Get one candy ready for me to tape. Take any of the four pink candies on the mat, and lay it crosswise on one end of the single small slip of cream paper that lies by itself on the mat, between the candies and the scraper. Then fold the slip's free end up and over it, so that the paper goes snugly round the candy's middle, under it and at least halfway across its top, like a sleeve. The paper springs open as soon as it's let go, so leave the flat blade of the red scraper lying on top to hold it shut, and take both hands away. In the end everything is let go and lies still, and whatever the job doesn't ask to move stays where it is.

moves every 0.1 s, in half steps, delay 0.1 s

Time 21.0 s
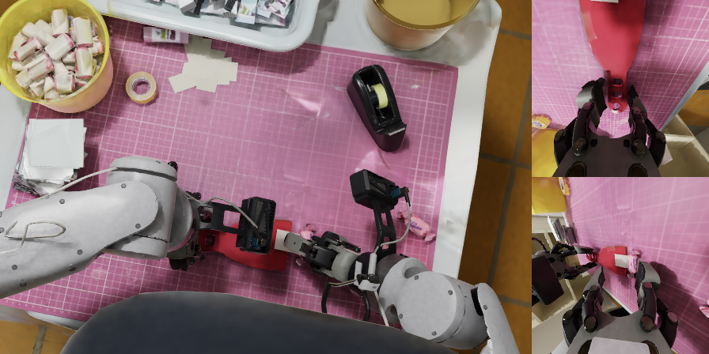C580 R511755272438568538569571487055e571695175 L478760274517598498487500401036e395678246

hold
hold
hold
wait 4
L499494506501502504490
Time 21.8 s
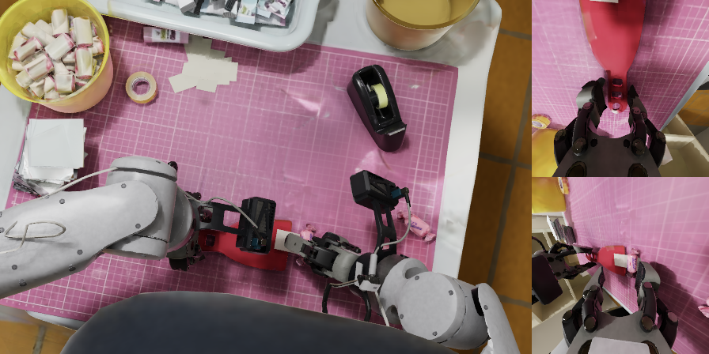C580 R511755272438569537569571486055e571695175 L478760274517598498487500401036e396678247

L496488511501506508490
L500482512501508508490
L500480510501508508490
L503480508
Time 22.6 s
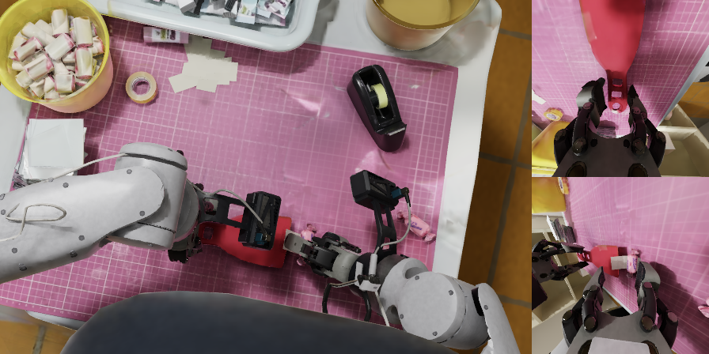C580 R511755272438569537569571486055e571695175 L478754276513599497482500402036e396675252

L512496498499500494490
L512502498499500494490
L516506496499500492490e499494506
L514510496499500492490e499496504
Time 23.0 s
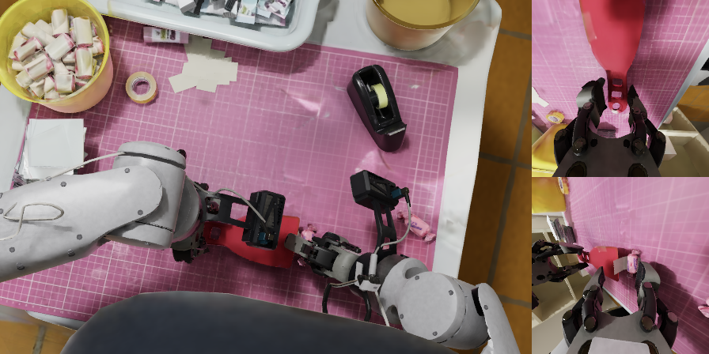C580 R511755272438569537569571486055e571695175 L481753276518598497482500402036e396675252

L510512498499500492490
L510516500499500492490
L508518499497500492490
L508518497497500494490
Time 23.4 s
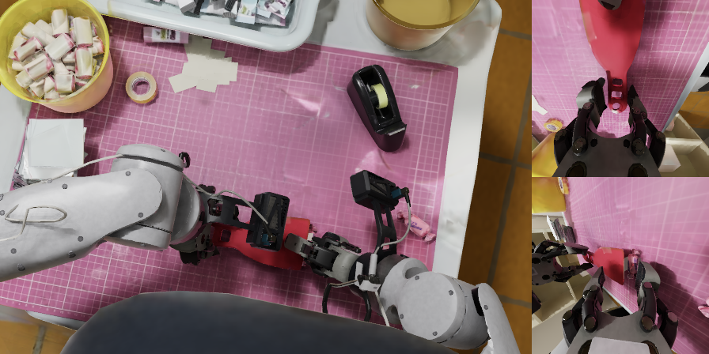C580 R511755272438569537569571486055e571695175 L484755275524597496482500402036e396675252

L508518497499500494490
R502498500 L508518497499500494490
R504496499 L502518498
R508490499 L500518498500500498490
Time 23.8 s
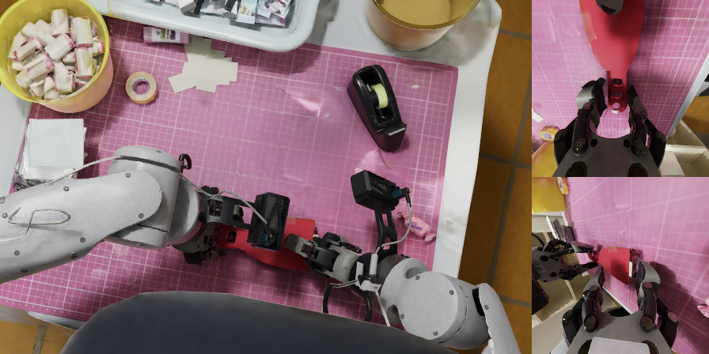C580 R511755272438569537569571486055e571695175 L486758275529596495482500402036e396675251

R512486498 L499516496
R514486496 L499512496
R514486496 L500506498
R510488497
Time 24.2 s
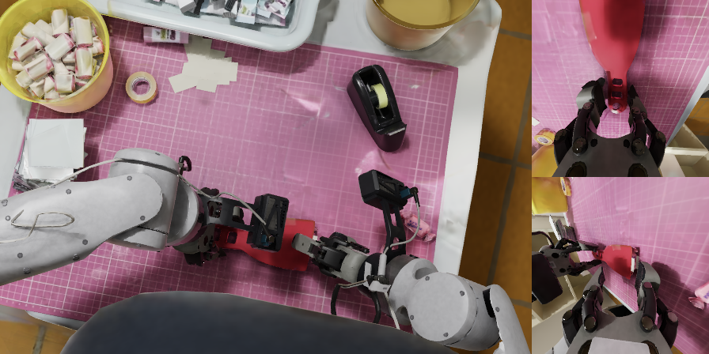C580 R514753272437569537569571487055e573695174 L486760275530595495482500402036e396676250

R508490499
R504494497
hold
hold
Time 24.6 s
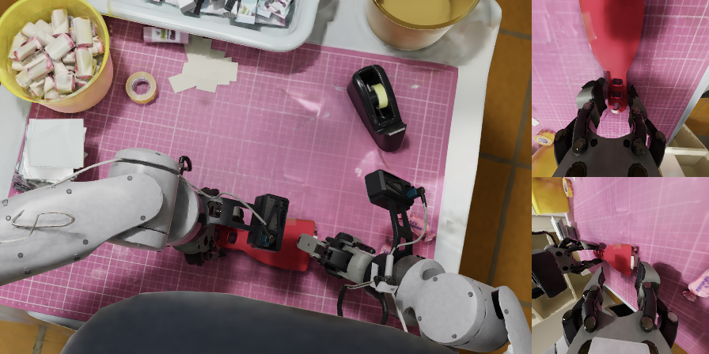C580 R515752271438569537570571487055e574694173 L486760275530595495482500402036e396676250

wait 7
R506496499 L500500500500500500514
R512492498502502498500 L500500500500500500511
R524484496503502493500 L500500500500500500516
R532478495502502490500 L500500500500500500509
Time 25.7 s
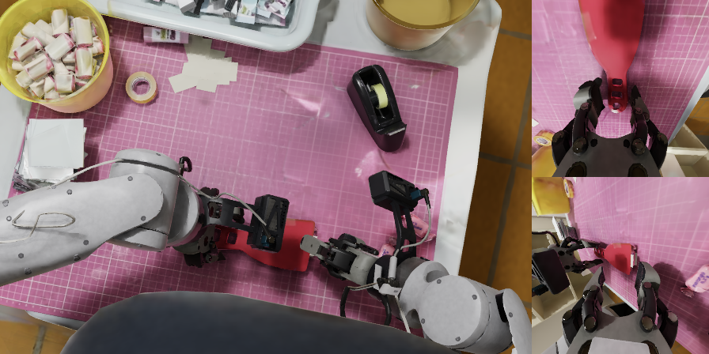C580 R517750271438569538570570486055e575693172 L486761275530595495482500402046e396676250

R542470494502504488500 L500490500500500500506
R545466491502504488500 L498482500
R549466490502504488500 L496468503
R549466490502502488500 L495460505
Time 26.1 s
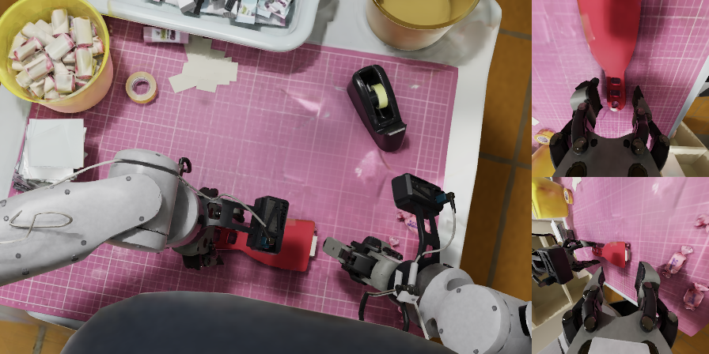C580 R525744269445573541575564485055e579691169 L485759274529595494482500402054e395675250

R543468491502502488500 L489444510
R540472494504502489500 L479434511
R528480496503502491500 L470424515
R521488495501502494500 L462418514
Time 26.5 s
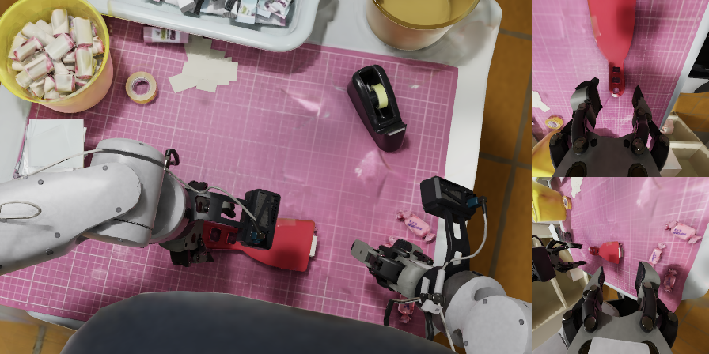C580 R533738268452576543579559484055e584687166 L482748275529595494482499402054e391671251

R510494498 L468432513
L476450512
L487474506
L495488507
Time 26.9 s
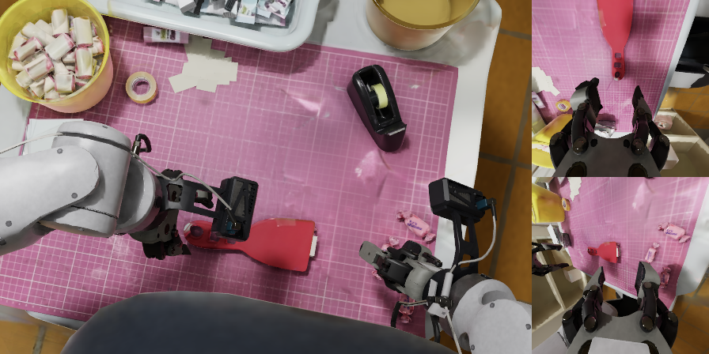C580 R535737268453577543580557484055e585686165 L476737276529595494482500402054e384665251

L500496502
L500496502
L500496502
L500496502
L500496502
hold
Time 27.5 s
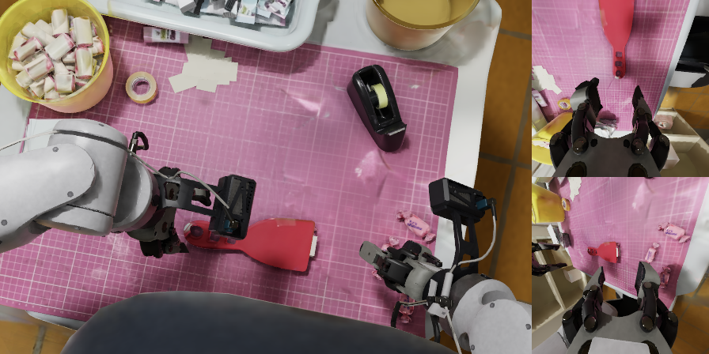C580 R535737268453577543580557484055e585686165 L476736277529595495482500402054e384664251

hold
hold
hold
hold
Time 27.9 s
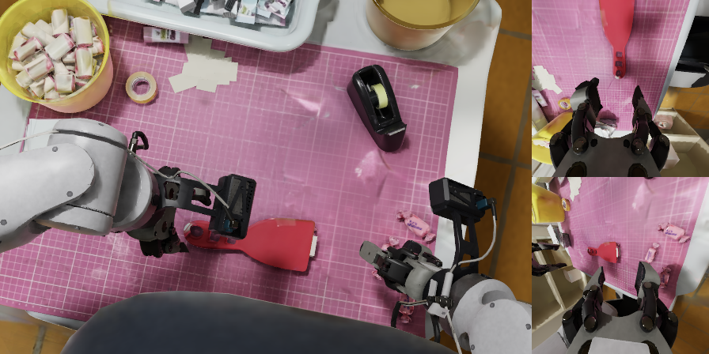C580 R535737268453577543580557484055e585686165 L476736277529595495482500402054e384664251

hold
hold
hold
hold
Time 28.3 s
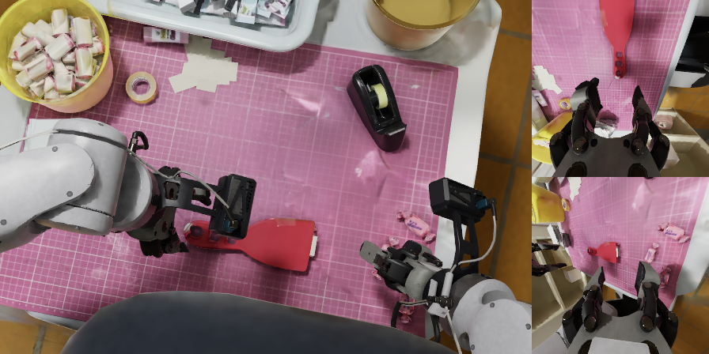C580 R535737268453577543580557484055e585686165 L476735277529595495482500402054e384664251

hold
hold
hold
hold
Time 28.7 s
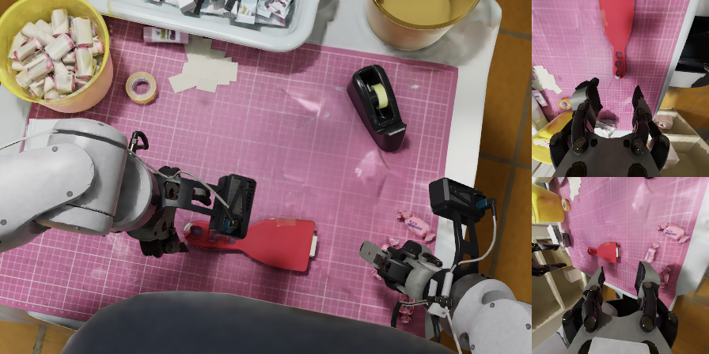C580 R535737268453577543580557484055e585686165 L476735277529595495482500402054e384664251

done
